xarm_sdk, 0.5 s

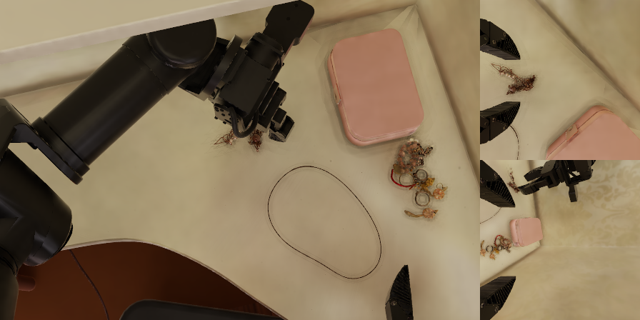R 259 -229 197, 95 12 -28, 12 -99 -1, 105. L 448 29 49, 8 -3 -100, -39 -92 0, 70. Camera 165 13 1076, 21 2 -98, 12 -99 0
right.set_servo_cartesian([259.3, -229.2, 196.9, -177.5, -73.6, 4.7])
right.set_gripper_position(850)
left.set_servo_cartesian([448.4, 29.0, 48.6, -179.7, -4.9, -22.8])
left.set_gripper_position(562)

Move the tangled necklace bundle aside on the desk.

left.set_servo_cartesian([451.2, 24.2, 17.3, -180.1, -5.2, -21.9])
left.set_gripper_position(517)
